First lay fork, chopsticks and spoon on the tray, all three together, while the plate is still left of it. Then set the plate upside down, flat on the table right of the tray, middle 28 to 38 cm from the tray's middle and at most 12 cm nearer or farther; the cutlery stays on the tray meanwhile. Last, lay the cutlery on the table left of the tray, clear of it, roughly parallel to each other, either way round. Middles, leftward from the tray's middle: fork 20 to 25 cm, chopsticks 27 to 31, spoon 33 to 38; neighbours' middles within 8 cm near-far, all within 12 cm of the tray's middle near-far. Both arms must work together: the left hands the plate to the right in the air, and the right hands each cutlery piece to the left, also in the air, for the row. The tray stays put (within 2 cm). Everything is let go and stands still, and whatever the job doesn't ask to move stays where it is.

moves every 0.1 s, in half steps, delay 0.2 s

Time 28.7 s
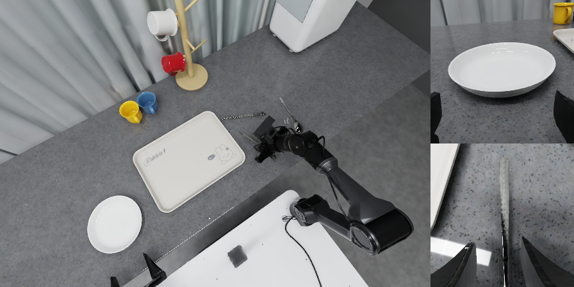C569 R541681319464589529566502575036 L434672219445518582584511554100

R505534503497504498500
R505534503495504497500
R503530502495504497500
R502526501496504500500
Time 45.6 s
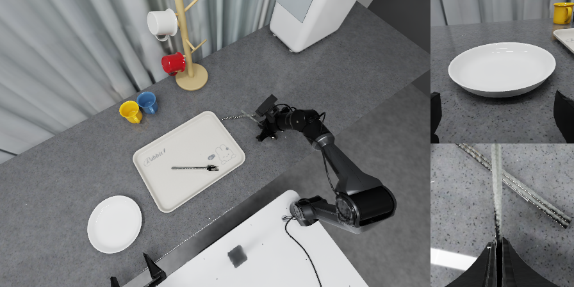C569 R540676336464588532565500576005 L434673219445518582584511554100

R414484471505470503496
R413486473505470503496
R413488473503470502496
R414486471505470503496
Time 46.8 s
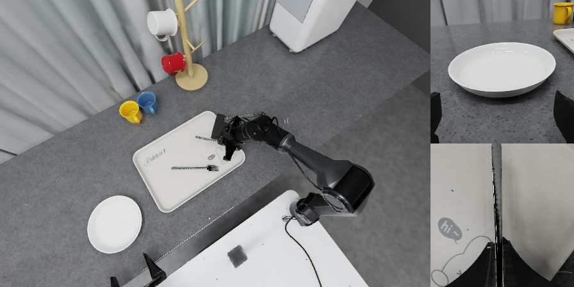C569 R501677320454588510521500598005 L434673219445518582584511554100

R416492468506478506496
R424494473504480505496
R434492477504484505496
R444488484503486507496
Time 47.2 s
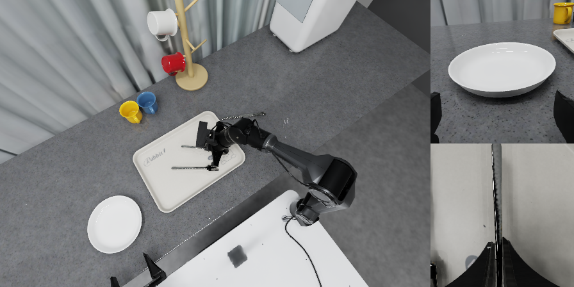C569 R489680314453588504509501600005 L434673219445518582584511554100

R458484488505490508496
R474488493504494505496
R483490496502496504496
R486490500
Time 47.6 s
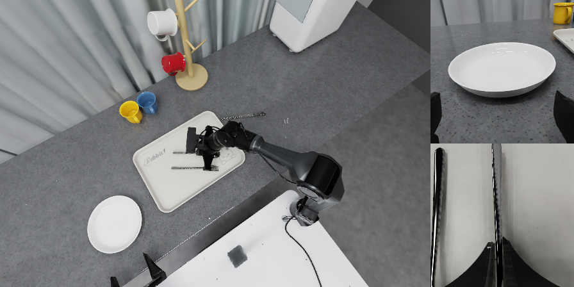C569 R483683312454589500504502600005 L434673219445518582584511554100

R487488501502498504496
R488488500
R488486500502498504496
R490492501
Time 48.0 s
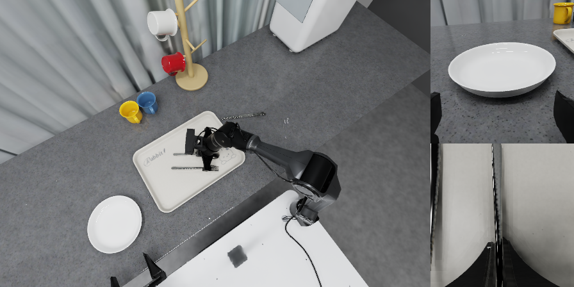C569 R483685312456590499504503600005 L434673219445518582584511554100

R491492499
R494492498
R494490498
R494490498
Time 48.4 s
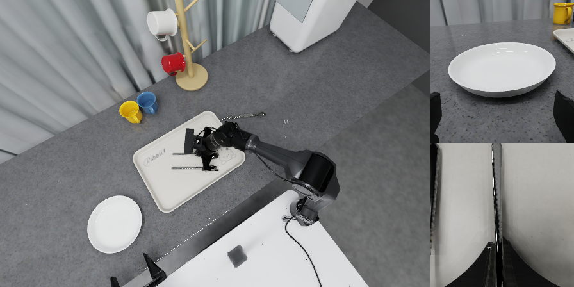C569 R482686313456590499503502600005 L434673219445518582584511554100

R494490498
R494490498
R494492498
R494492498
R496492500
R496492500
R497492501
R497494501
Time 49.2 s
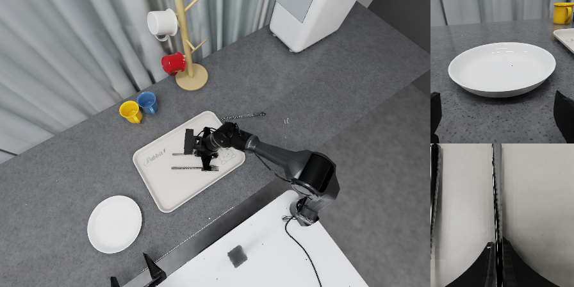C569 R482686312456590499502502600005 L434673219445518582584511554100

R497494501
R497494501
R499494502
R499494502
R499496502
R499496502
R500496500
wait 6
R500500500498500499540
R500498500498500499540
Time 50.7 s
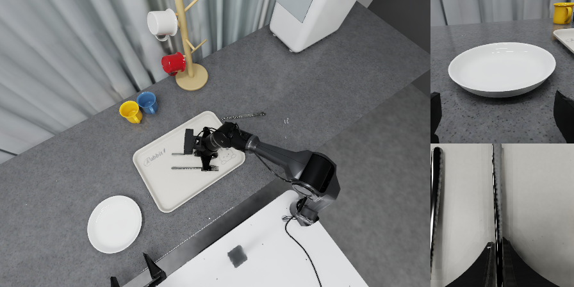C569 R482685312455589500502502600005 L434673219445518582584511554100

R500474500498500499530
R501448498498500499510
R524446515501498498500
R547456534504496498500
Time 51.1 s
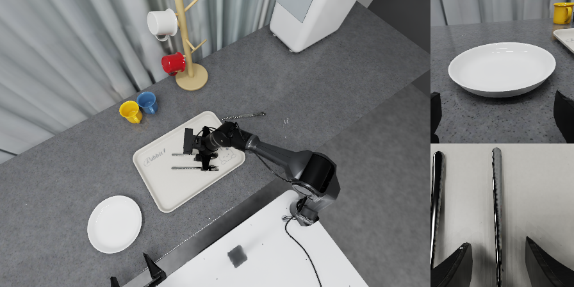C569 R481682312454589499502502600044 L434673219445518582584511554100

R562470549507494497500
R568484557507494497500
R569492556503496495500
R572500555502496494500
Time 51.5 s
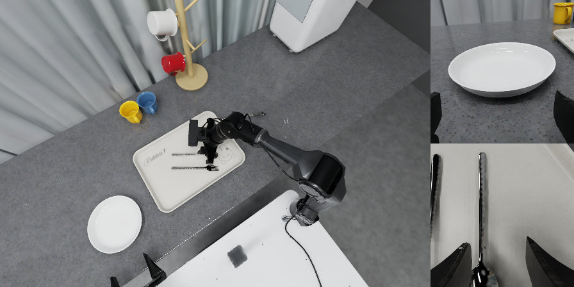C569 R488674320453588502500498600044 L434673219445518582584511554100

R574508552500496493500
R574510552498494492500
R573512549497494493500
R573512549496494495500
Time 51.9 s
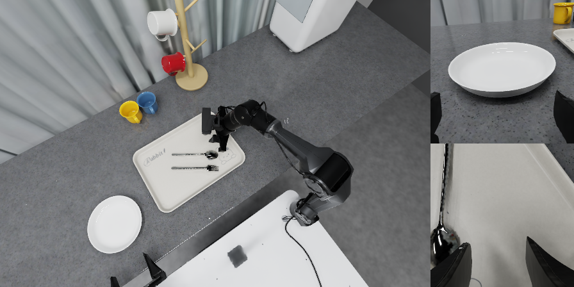C569 R499673330454589505499494600044 L434673219445518582584511554100

R569514551496494495500
R568516553495494497500
R568520550495494497500
R568522550494494498500
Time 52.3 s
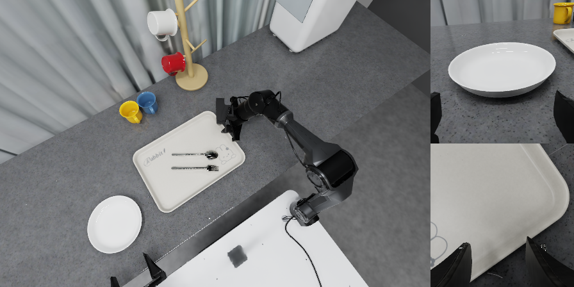C569 R510673340455589506498492600044 L434673219445518582584511554100

R567524547492494497500
R564530545491492499500
R556534538488490500500
R548536528488490500500
